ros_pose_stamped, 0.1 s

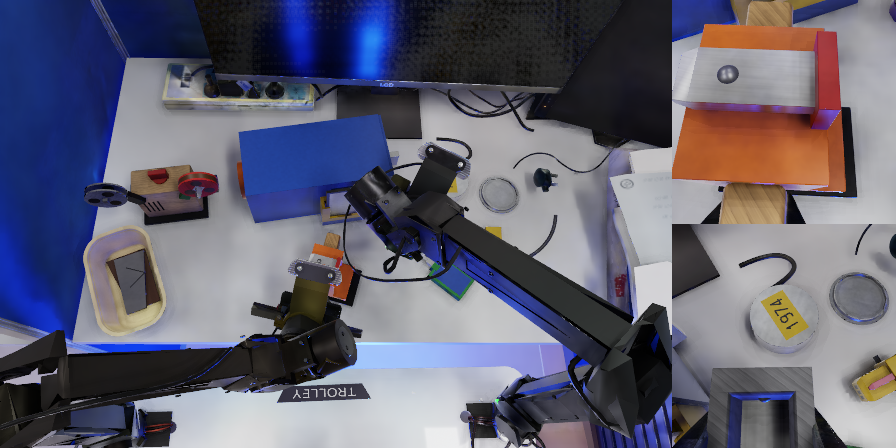R 331 -175 142, 61 -37 -70, -52 -86 1, 46. L 194 5 58, 69 -19 -70, -27 -96 0, 24. Camera 7 -2 856, 37 -3 -93, -2 -100 3
right_pose: {position: {x: 0.3311, y: -0.1745, z: 0.1424}, orientation: {x: 0.889, y: -0.245, z: 0.371, w: 0.108}}
right_gripper: {position: 0.0465}
left_pose: {position: {x: 0.1941, y: 0.0053, z: 0.0579}, orientation: {x: 0.913, y: -0.123, z: 0.384, w: 0.053}}
left_gripper: {position: 0.0243}

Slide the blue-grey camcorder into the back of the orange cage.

right_pose: {position: {x: 0.3311, y: -0.1727, z: 0.1416}, orientation: {x: 0.890, y: -0.248, z: 0.368, w: 0.103}}
right_gripper: {position: 0.0014}
left_pose: {position: {x: 0.1924, y: 0.0054, z: 0.0560}, orientation: {x: 0.915, y: -0.128, z: 0.380, w: 0.051}}
left_gripper: {position: 0.0000}
